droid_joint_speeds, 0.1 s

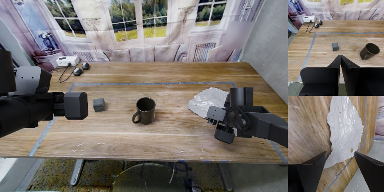R joints -3 101 62 -11 14 -74, 446 -314 89, 60 -26 -75, 69 -31 66, 60. L joints 1 69 74 -43 0 1, 355 256 297, 78 2 -62, 1 -100 -1, 0. Camera 111 25 572, 69 2 -73, 1 -100 -1

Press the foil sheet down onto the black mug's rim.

[-0.04, 0.19, -0.04, 0.26, -0.01, -0.02, 0.42, 0.00, 0.00, 0.00, 0.00, 0.00, 0.00, 1.00]
